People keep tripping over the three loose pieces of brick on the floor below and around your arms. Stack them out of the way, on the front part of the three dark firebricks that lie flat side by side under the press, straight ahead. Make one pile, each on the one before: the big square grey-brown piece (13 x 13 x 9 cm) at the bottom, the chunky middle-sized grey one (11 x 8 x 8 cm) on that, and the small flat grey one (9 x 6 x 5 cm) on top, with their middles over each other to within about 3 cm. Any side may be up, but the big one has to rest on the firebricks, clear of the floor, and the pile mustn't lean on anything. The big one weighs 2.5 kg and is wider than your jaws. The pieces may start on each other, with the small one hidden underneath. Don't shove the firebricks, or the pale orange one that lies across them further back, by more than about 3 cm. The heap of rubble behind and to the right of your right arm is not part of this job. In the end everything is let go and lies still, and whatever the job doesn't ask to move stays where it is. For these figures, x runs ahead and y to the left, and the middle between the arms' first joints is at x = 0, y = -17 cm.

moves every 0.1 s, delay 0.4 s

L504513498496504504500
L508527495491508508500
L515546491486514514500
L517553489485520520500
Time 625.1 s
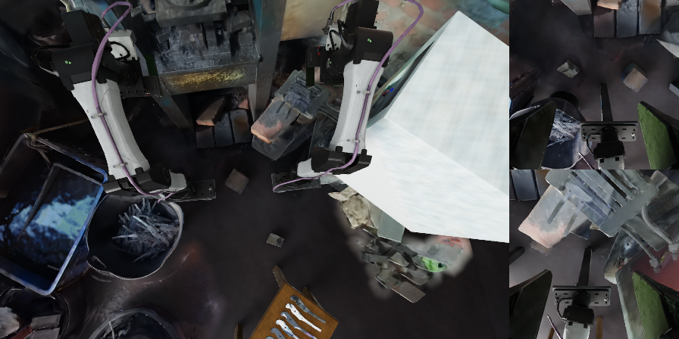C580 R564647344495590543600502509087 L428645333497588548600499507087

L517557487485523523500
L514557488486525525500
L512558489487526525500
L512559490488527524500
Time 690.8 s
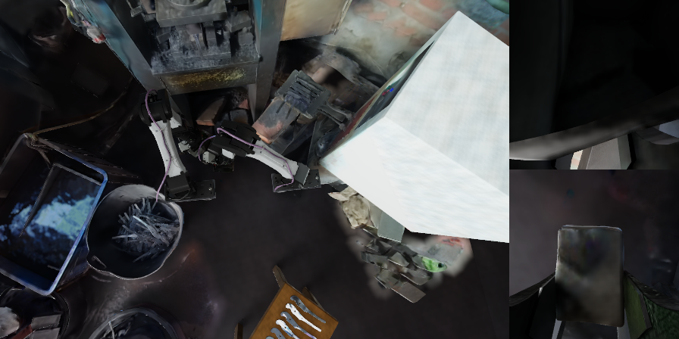C580 R477785304466594493500507600062 L450783342544590498447527580039

R497529527509517515490 L498498501
R495530528510517516490 L498498501
R492526529511517516490 L498498500
R490527528511517516490 L498498501
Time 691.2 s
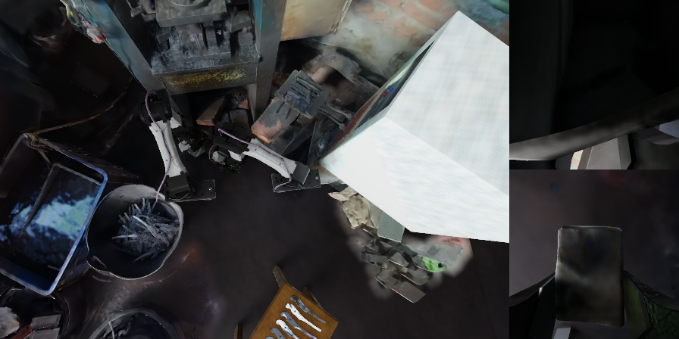C580 R484798305461592499514507599062 L450783342544590498447527580039

R489526526511517516490 L498498501
R487522525511515516490 L497498501
R487518522509512513490 L497498500
R487512520508508511490 L498498500
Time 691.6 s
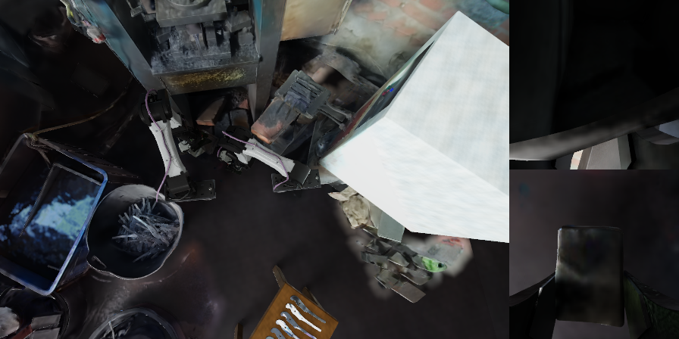C580 R489812308456589507528506596062 L450783342544590498447527580039

R484508520508506510490 L498498500
R484504520508505509490 L498498501502502502500
R487504518508504508490 L497498501
R490503516507504506490 L498498501
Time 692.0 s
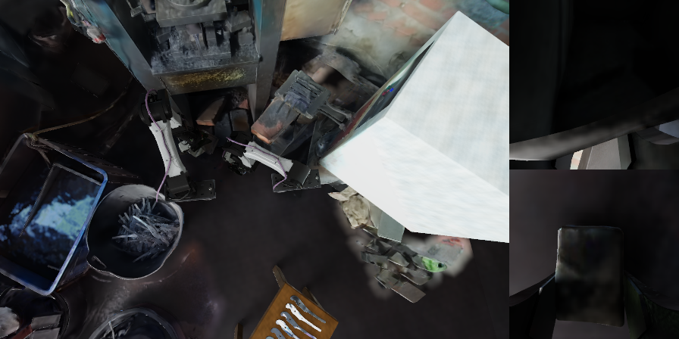C580 R490823310452586515538505592062 L450783342544590498447527580039

R500500500500500500490 L498498501
L498498500
R500495500 L498498501
R500495500 L498498500
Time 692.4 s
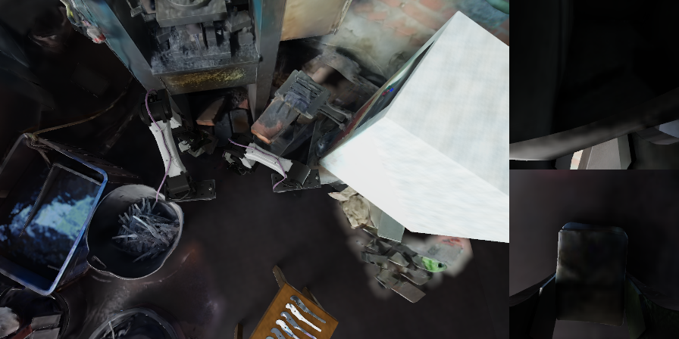C580 R488826311449584517539505592061 L450783342544590498447527580039

R500495500500500500527 L498498501
R498495501500500500527 L497498500
R498495501500500500524 L497498501
R498495502 L498498500
R499495502 L498498501
R499495502 L498498501
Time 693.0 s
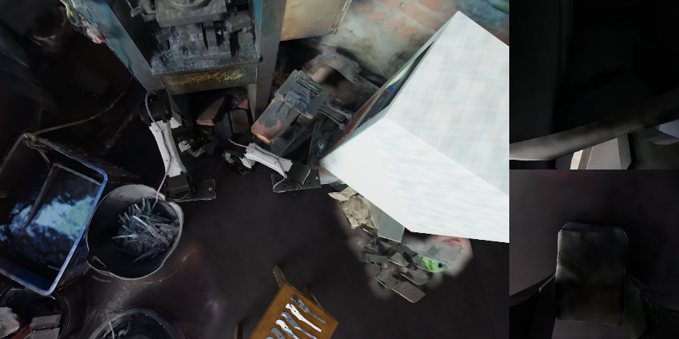C580 R488826311449584517539505592074 L450783342544590498447527580039

R499497502 L498498501
R506489500 L498498500
R512480497 L498498501
R519464494 L497498501
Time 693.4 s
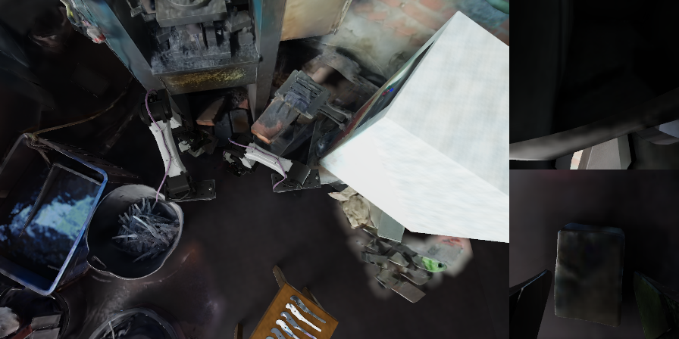C580 R488825311449584517539506592087 L450783342544590498447527580039

R517453497 L497498501
R495457512507501507500 L498498500
R471467525512501512500 L498498500
R462478530514501513500 L498498500
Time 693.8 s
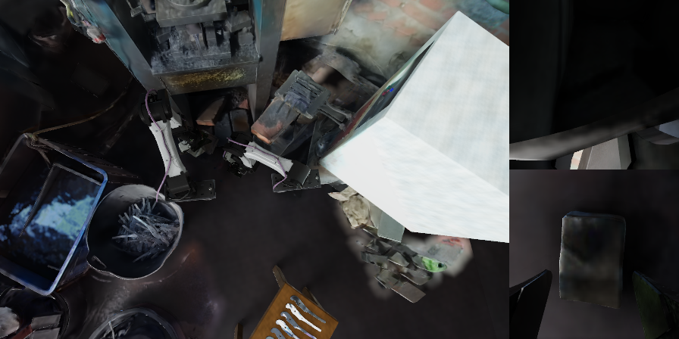C580 R491822309452586515539506592087 L450783342544590498447527580039

R459481531516503512500 L497498501
R457482532518504510500 L498498501
R456483531518505510500 L498498501
R453480532519507511500 L498498500
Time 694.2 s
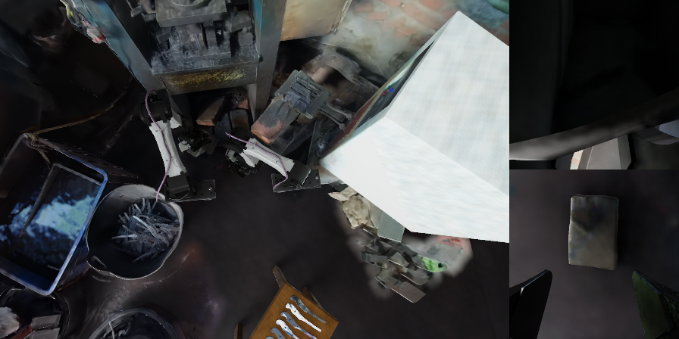C580 R493810309450585517540506591087 L450783342544590498447527580039

R454478532519509511500 L498498501
R458477530518510511500 L498498501
R456474528518511512500 L498498501
R454470527518512514500 L497498501
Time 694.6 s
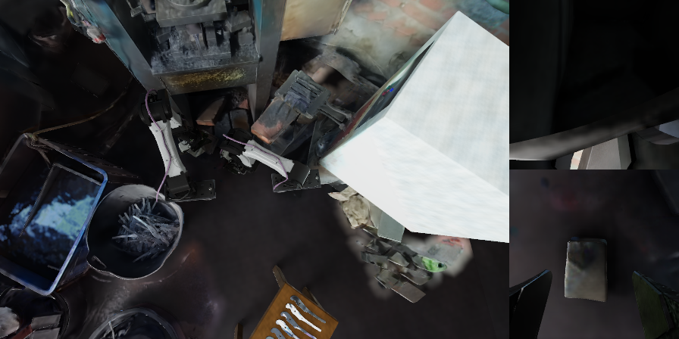C580 R483807315444578528541497591087 L450783342544590498447527580039

R457470525517511514500 L497498501
R453465523517513516500 L497498501
R450460522518515518500 L498498501
R448457517518517521500 L498498501
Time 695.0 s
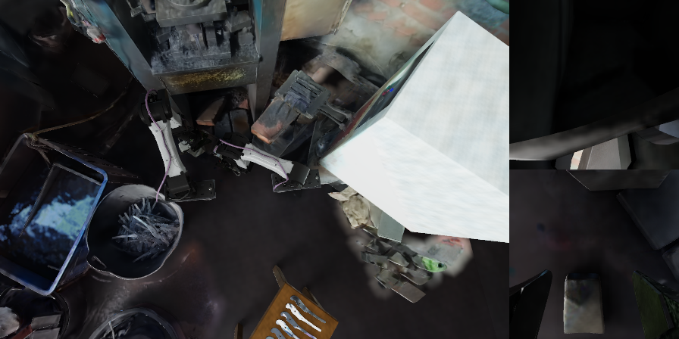C580 R471803320441569541546488588087 L450783342544590498447527580039

R449455513518517523500 L498498501
R458457508516519524500 L498498501
R467461505514520524500 L498498501
R479469503511519521500 L497498501
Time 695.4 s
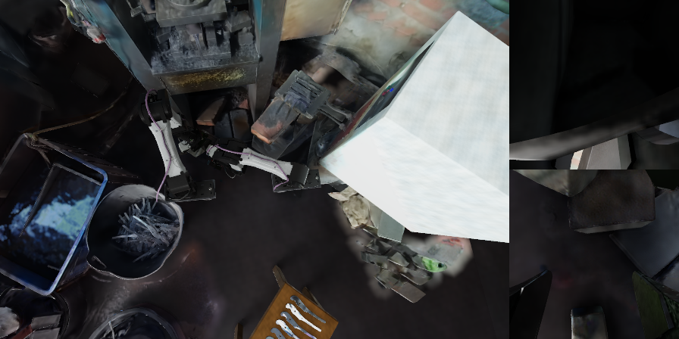C580 R459797324438556554555482582087 L450783342544590498447527580039

R489478501509517517500 L497498500
R502491503506513511500 L497498501
R509500505504510507500 L498498501
R513506505502507504500 L498498501
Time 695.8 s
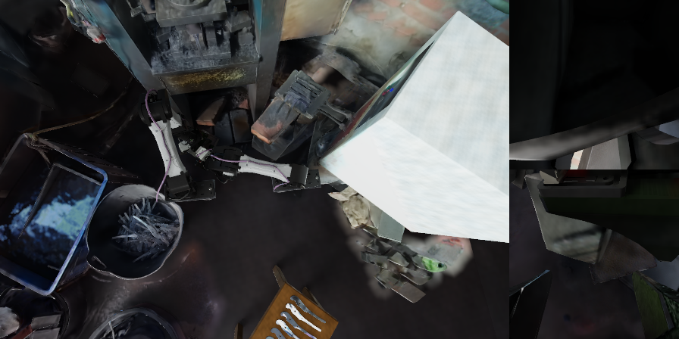C580 R443785324436535568567483572087 L450783342544590498447527580039

R513508504502506503500 L498498500
R512508503501505503500 L498498501
R511508502501504503500 L498498501
R509507501501503503500 L498498501
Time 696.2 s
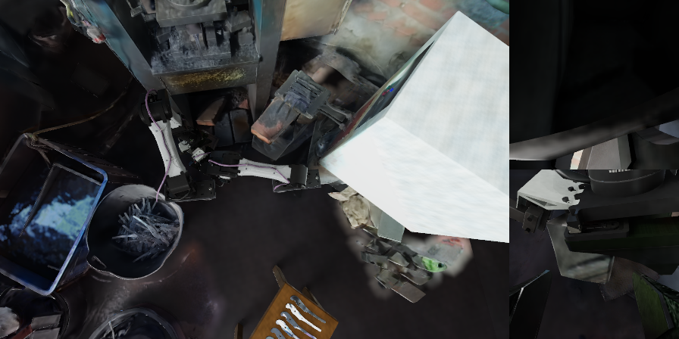C580 R438779323439525575574487566087 L450783342544590498447527580039

R505503501501502502500 L497498501
L497498501
R497496500 L497498501
R497497499 L498498501
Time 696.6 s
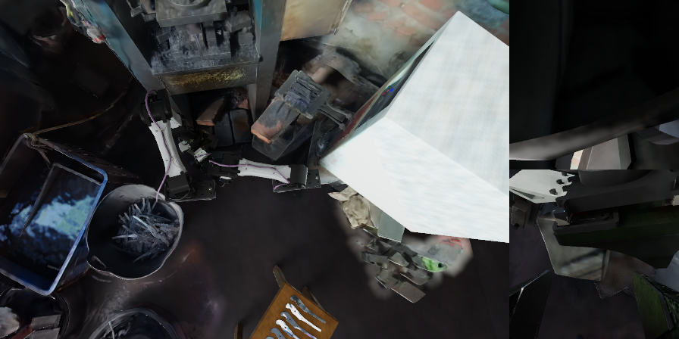C580 R441781324441524577576487563087 L450783342544590498447527580039

R498499499 L498498500
L498498500
L498498501
L498498501
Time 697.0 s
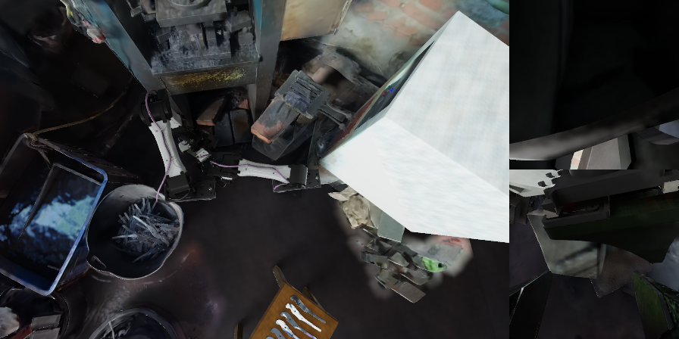C580 R442781324442522578578488561087 L450783342544590498447527580039

L498498501
R496506498499498500500 L497498501
R492511497497497501500 L497498501
R494511497497497501500 L498498501
R497518496496496499500 L498498501
R500522495496496497500 L498498501
R499523495496495497500 L497498500
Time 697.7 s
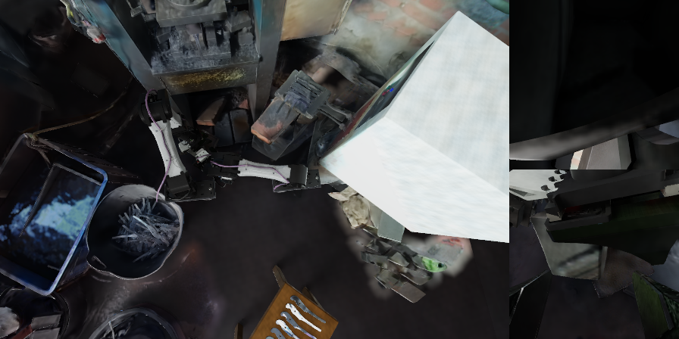C580 R440780325441521578578489562087 L450783342544590498447527580039

R501521496497496496500 L498498501
R502521496497496496500 L498498501
R502521496496496496500 L498498501
R501522496496496496500 L497498501
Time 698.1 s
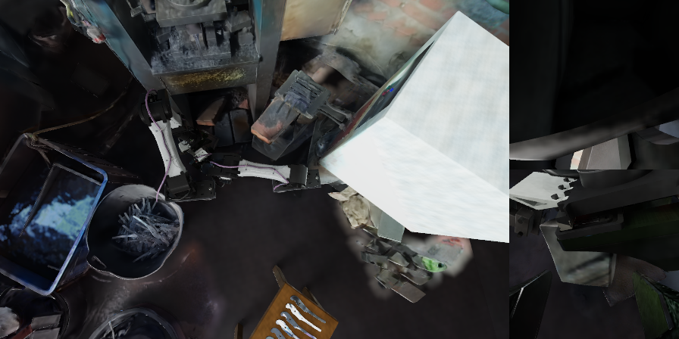C580 R438781324440520577578494563087 L450783342544590498447527580039

R501522496496496495500 L497498501
R502520497497496495500 L498498501
R504518498497497495500 L498498501
R506516499498498495500 L498498500
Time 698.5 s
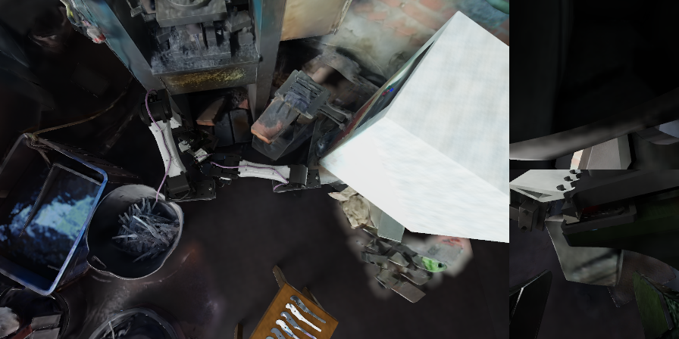C580 R436783323438520576576496564087 L450783342544590498447527580039

R506515499498498495500 L497498501
R506514499498498495500 L498498501
R506514499498498495500 L498498501
R506513499498498495500 L498498501
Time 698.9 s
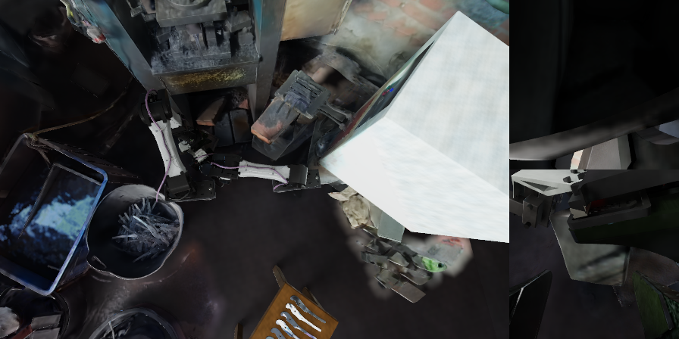C580 R435785323436521574575497566087 L450783342544590498447527580039

R504509499499499497500 L497498501
R502505500 L497498501
L498498501
L498498501
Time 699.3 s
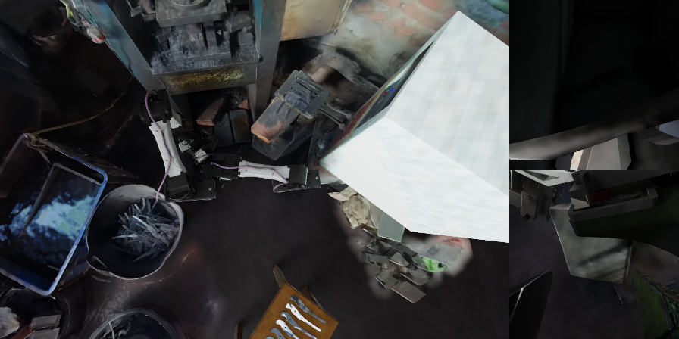C580 R436787322436523573574496567087 L450783342544590498447527580039

R499497501 L498498501
R499497501 L497498501
R499497502 L497498501
R499497502 L498498501
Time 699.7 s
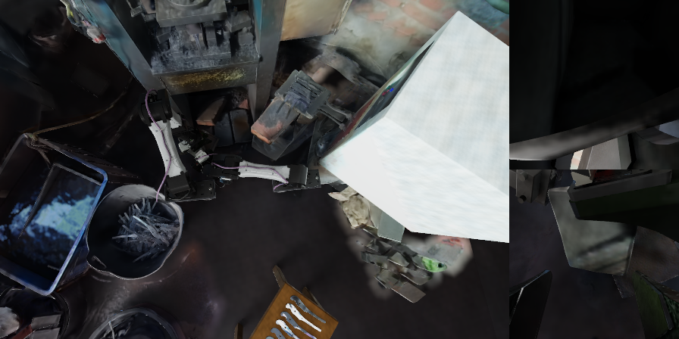C580 R436789321435525572573495568087 L450783342544590498447527580039

R499497501 L498498501
R499498501 L498498501
R499498501 L497498501
R499498501 L498498501
R500498501 L498498501
R500498501 L498498501
R500498501 L497498501
R500498501 L497498501
R500498501 L497498501
R500498501 L498498501
R498498504501501500500 L498498501
R497497506502502501500 L498498501
R496497507503503501500 L498498501
R497499508504504500500 L497498501
R500503508504504499500 L497498501
R502505507504503498500 L497498501
R502506507504503497500 L498498501
R501505507505503497500 L498498501
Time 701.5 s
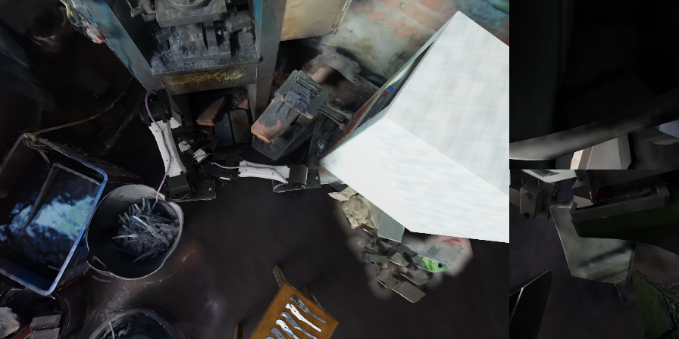C580 R434787323436522573574496567087 L450783342544590498447527580039

R502506506505503497500 L498498501
R502507507505503496500 L498498501
R501507507505503496500 L498498501
R502507507504502496500 L498498501
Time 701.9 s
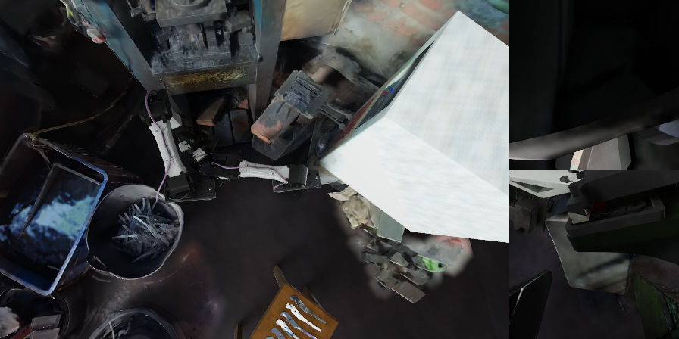C580 R433787325438519576577497564087 L450783342544590498447527580039

R502507507504502496500 L498498501
R502508507504503495500 L498498501
R502509506504503495500 L498498501
R503510506504503495500 L498498501
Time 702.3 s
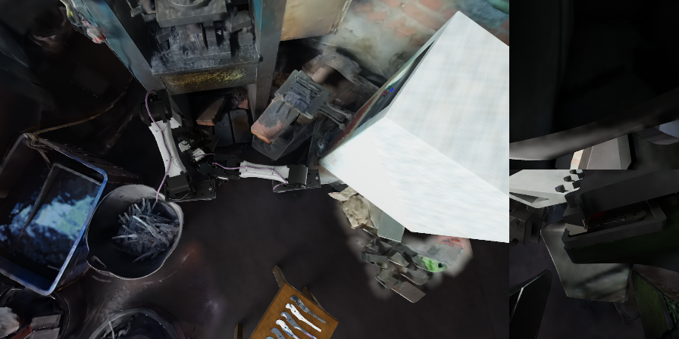C580 R432787328440515579579496561087 L450783342544590499447527580039

R503511506504503494500 L498498501
R503511505504502494500 L498498501
R503512506504503494500 L498498501
R503513506504503494500 L498498501
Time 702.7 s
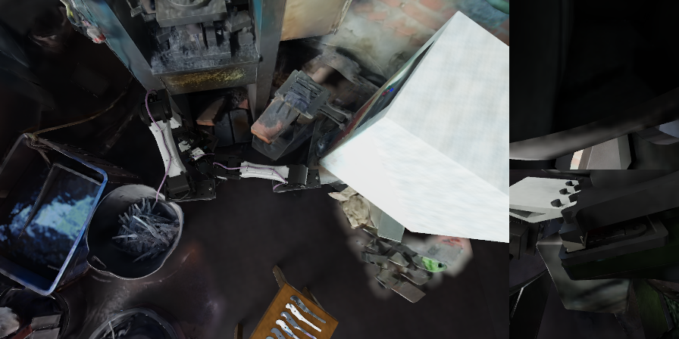C580 R430786330443511581581495558087 L450783342544590499447527580039

R503513506504503494500 L498498501
R504512503502501493500 L498498501
R505511501501500493500 L498498501
R505510500501500493500 L498498501
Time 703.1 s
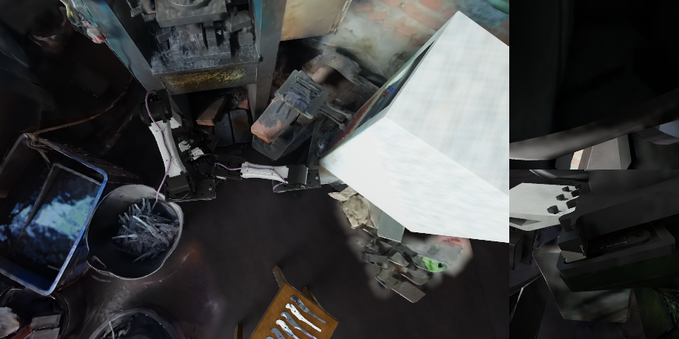C580 R429786332445507583583495555087 L450783342544590499447527580039

R505510500501500493500 L498498501
R505510500501500493500 L498498501
R505509500501500494500 L498498501
R504507500500500496500 L497498501
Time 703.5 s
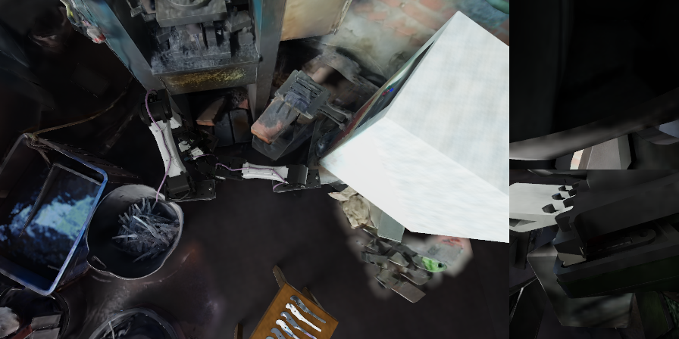C580 R429787333447506585584494553087 L450783342544590499447527580039

R503505500 L497498501
L498498501
L498498501
L498498501
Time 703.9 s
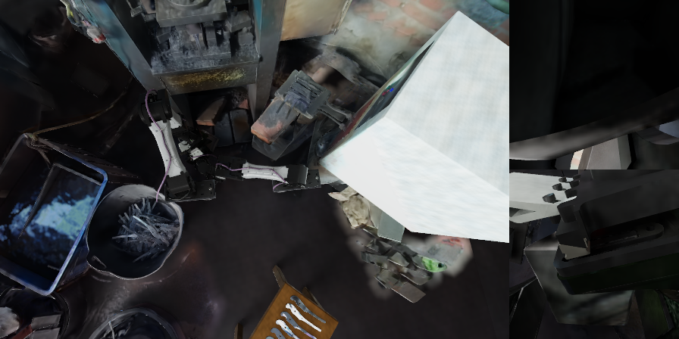C580 R430789333447507585584490553087 L450783342544590499447527580039

L498498501
R500500500500500500460 L498498501
R500500500500500500460 L498498501
R501500500500500500460 L498498501
R501499500500500500460 L498498501
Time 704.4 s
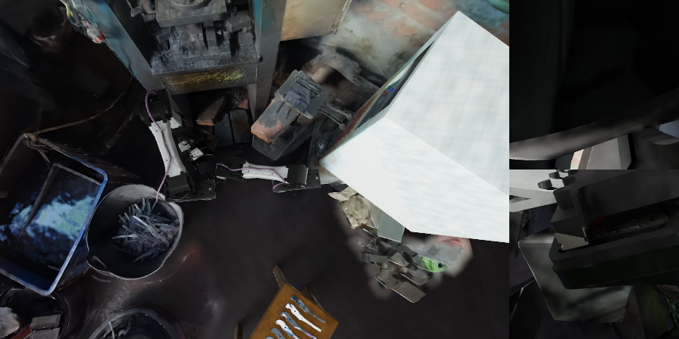C580 R430790333447508585584488553087 L450783342544590499447527580039

R500499500500500500460 L498498502
L498498502
L498498502
L498498502
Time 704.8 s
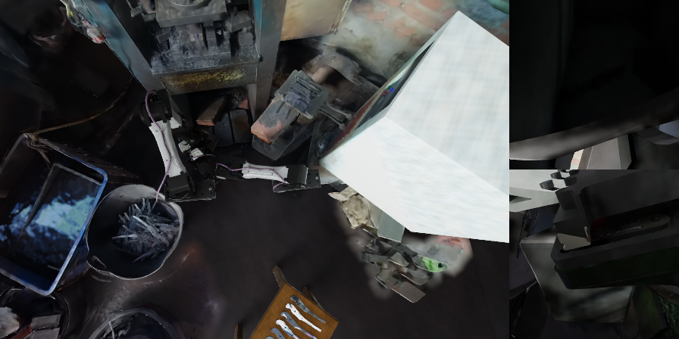C580 R430790333447508584584488554080 L450783342544590499447527580039

L498498502
L498498502
L497498501
L498498501
L498498501
L498494503
L497489504
L497484506
L497479508
L497473511
L497468514
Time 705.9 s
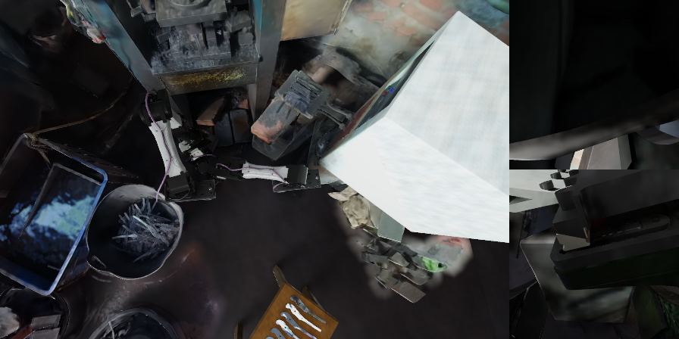C580 R430790333447508584583488554080 L450783342544590499447527580039

L494461515
L491455512
L480450503
L469447496497501498500
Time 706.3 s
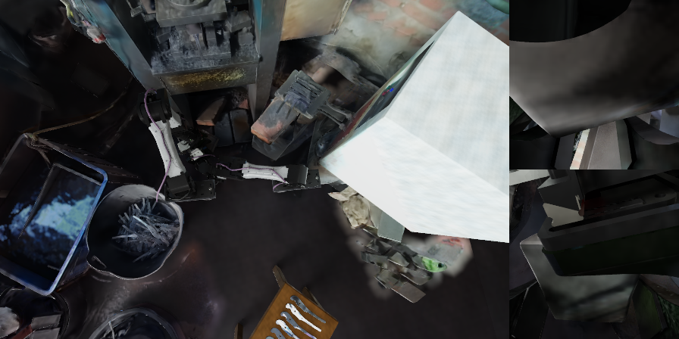C580 R430790333446508584583488554079 L449780342542591499447526581039

L459457487496501499500
L457468481495502500500
L464477482496504501500
L464482483497505502511
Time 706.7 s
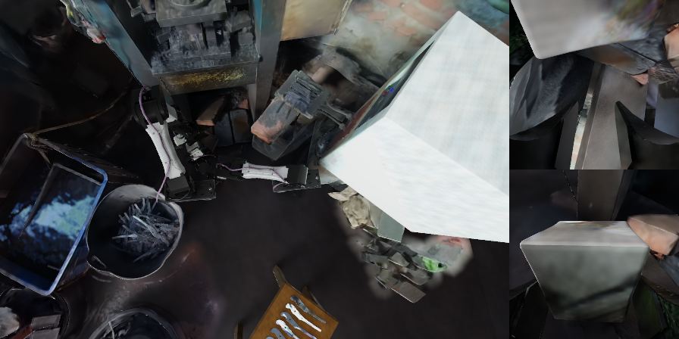C580 R430790333446508584583488554079 L445769347541591502447522582039

L461483486498505503511
L459484488498505503508
L457485488498505504520
L457486485498505504520
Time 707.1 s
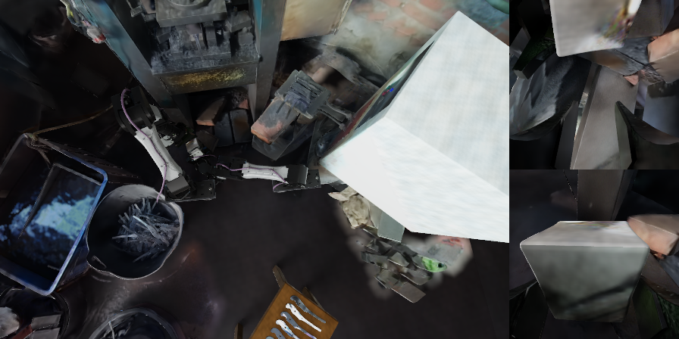C580 R430790333447508584583488554079 L432763342540592499444526579041

L461488483497505503513
L462491482496504502518
L466494484496504502517
L472497484496504501511
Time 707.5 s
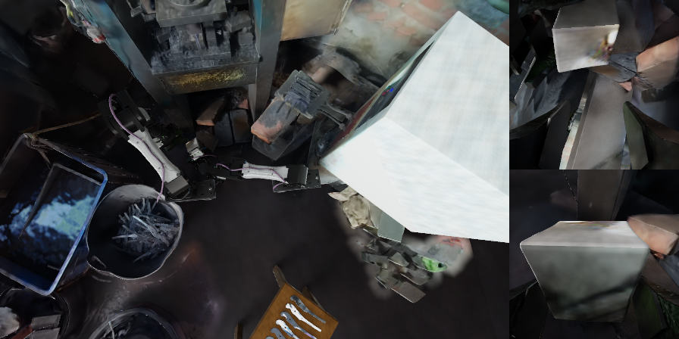C580 R430790333447508584583488554079 L420762338537593497444524579063

L480500483495504500500
L489502484495504498500
L492503485495504498500
L493503486495503497500
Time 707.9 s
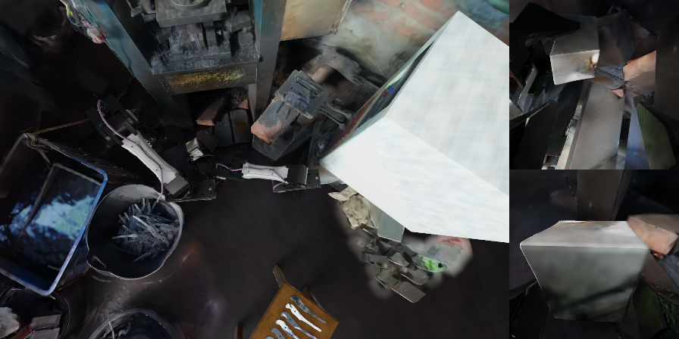C580 R430790333447508584583488554079 L407761335531595497443521580086

L493502488495502498500
L493502489496502498500
L494501489496502497500
L494502489496502497500
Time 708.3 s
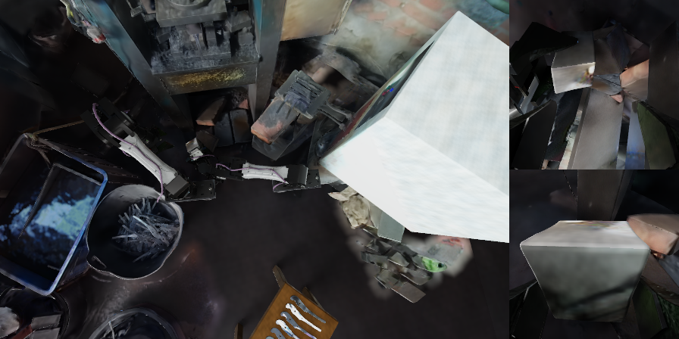C580 R430790333447509584583488554079 L401761332529596496445520581086

L494502489496501497500
L497501490496501497500
L500500491496501497500
L502500492496502497500
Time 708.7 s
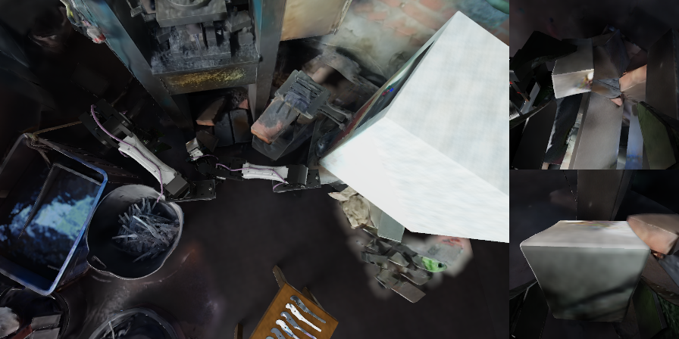C580 R430790333447509584583488554079 L398762331528596495445520581086

L502500493496502496500
L502500493496501496500
L503500493496501496500
L504499493497501497500
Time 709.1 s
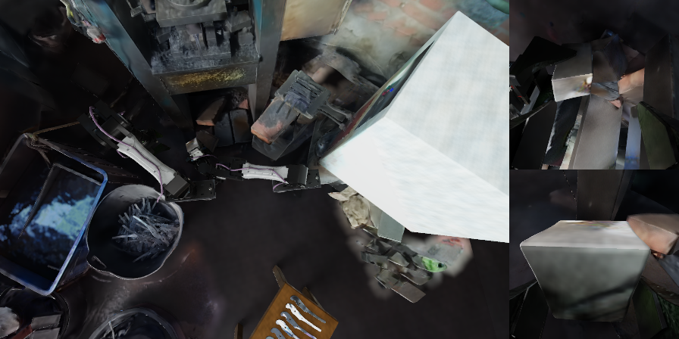C580 R430790333447509584583488554079 L396763330527596494445520581086

L503499494498500498500
L501499497
hold
hold
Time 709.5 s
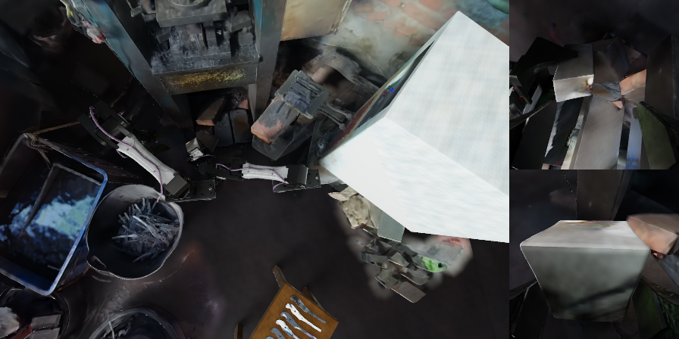C580 R430790333447509584584488554079 L396763330529596492446523581086

hold
hold
R500497501
R500495501
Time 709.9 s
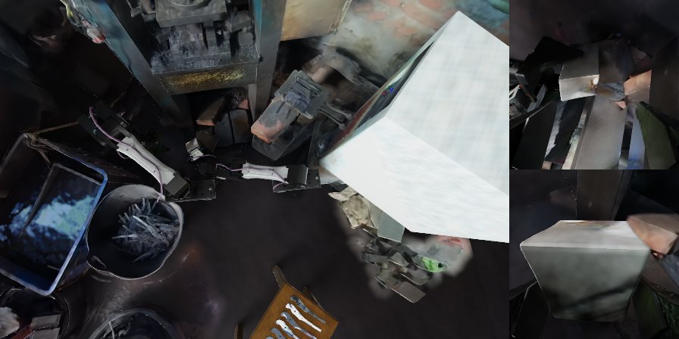C580 R430790333447509584584487554079 L397763328530595491446525581086

R494482503501501505490
R488469505502501510490
R483455506504501516490
R479442508505501521490
R475428509506502527490
R475428509506502527490
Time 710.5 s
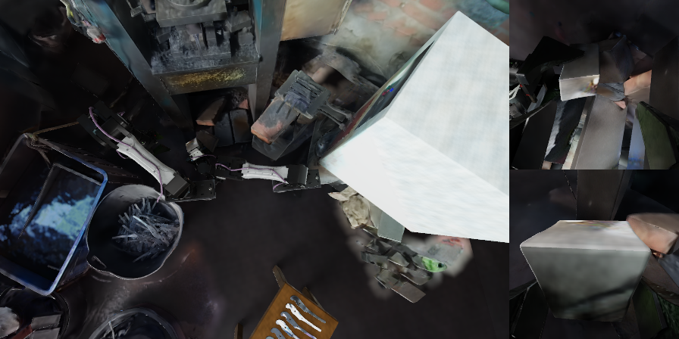C580 R430790333447510584583487554079 L397763328530595491446525581086

R475429509506502527490
R475429509506502527490
R474429509507502527490
R474429509507502527490
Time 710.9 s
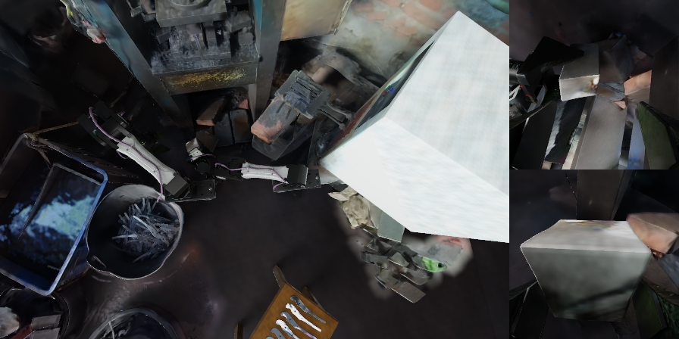C580 R430790333447511584583486554079 L397763328530595491446525581086

R474429509507502527490
R474430509507502526490
R475431508507502526490
R475432506506501527490
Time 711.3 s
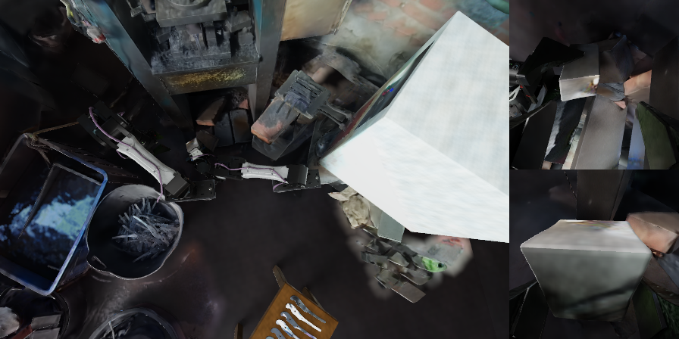C580 R431790333447511584583486554079 L397763328530595491446525581086

R470421502507499532490
R472429497507497531490
R475427497507497533490
R479427496507497534490
R486436495507497531490
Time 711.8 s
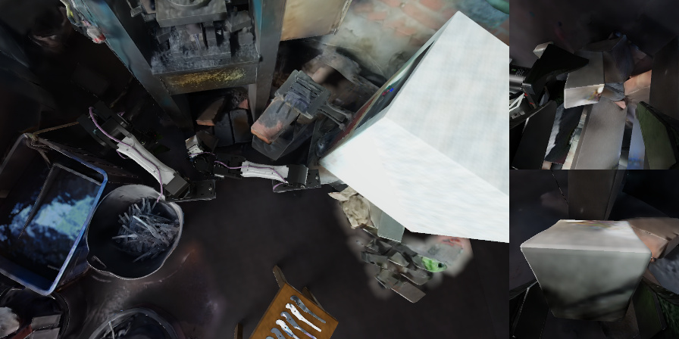C580 R430786336451510587586486550079 L397763328530595491446525581086

R489443494506497528490
R491446493506496527490
R491447493506496527490
R490444493506495527490
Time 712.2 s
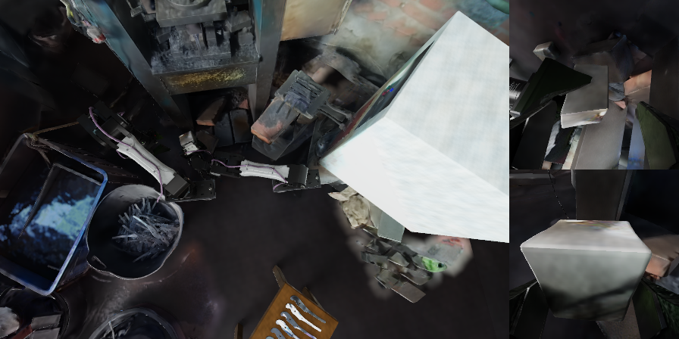C580 R425775338451503587587493549079 L397763328530595491446525581086

R489441494506495528490
R487440494507495529490
R486440495507495530490
R486443495507495530490
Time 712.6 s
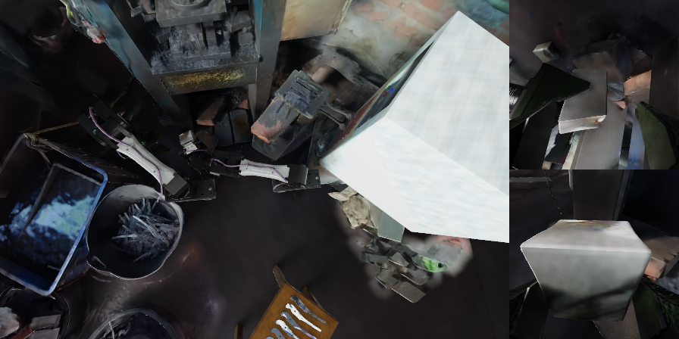C580 R426773338452504588588492548079 L397763328530595491446525581086

R489448494507495530490
R489451494507495530490
R490452494507495529490
R490452494507495529490
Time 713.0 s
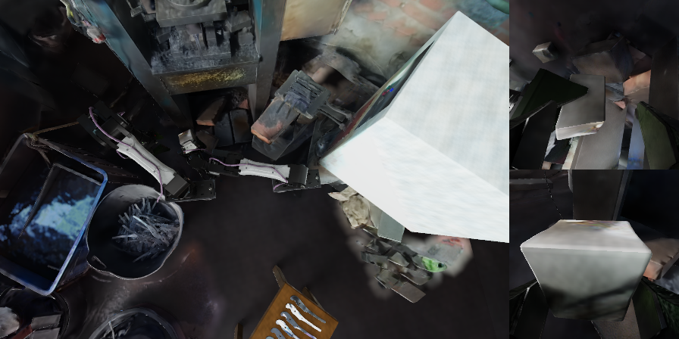C580 R425770338453504588588491548079 L397763328530595491446525581086

R490452495507495529490
R491452496507496529490
R492452497507496529490
R494452499507498529490
R495452500507498529490
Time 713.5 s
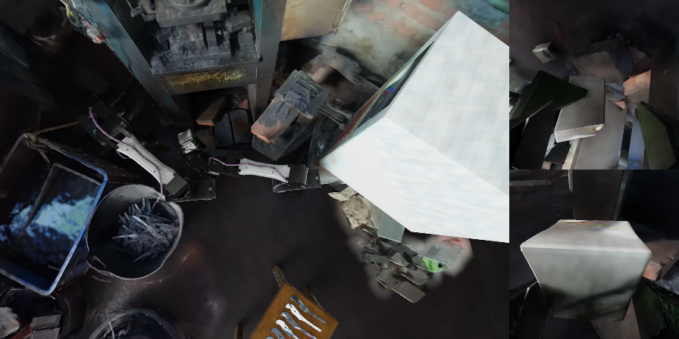C580 R425770338452504588587491548079 L397763328530595491446525581086

R496452500507499528490
R497451501507499528490
R497452501507500528490
R497452505502499522490
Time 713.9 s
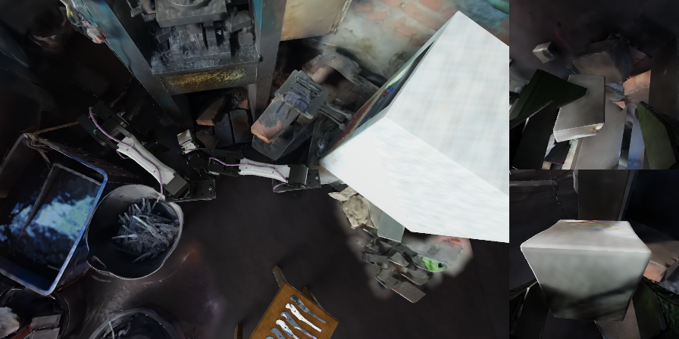C580 R424770338450504587586493550079 L397763328530595491446525581086

R497452509499498518490
R496454513495497513490
R492458519492496508490
R494470522490495501490
R498487521488494492490
